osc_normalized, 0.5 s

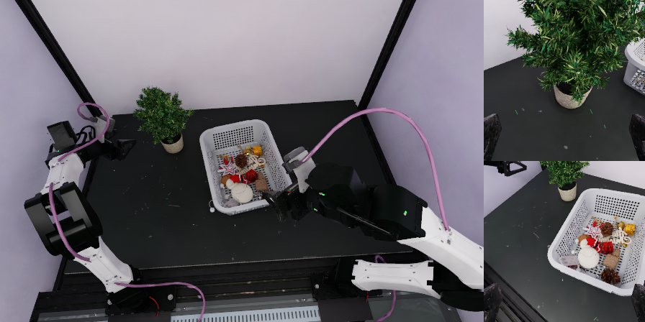R 159 -104 365, 64 55 -54, 58 -80 -12, 91. L 470 369 208, 71 -56 -42, -59 -81 7, 91. Camera -155 -9 927, 57 -1 -82, -6 -100 -3

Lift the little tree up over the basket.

[0.000, 0.000, 0.000, 0.000, 0.000, 0.000, -1.00, 0.002, 0.004, 0.001, -0.004, -0.003, 0.000, -1.00]
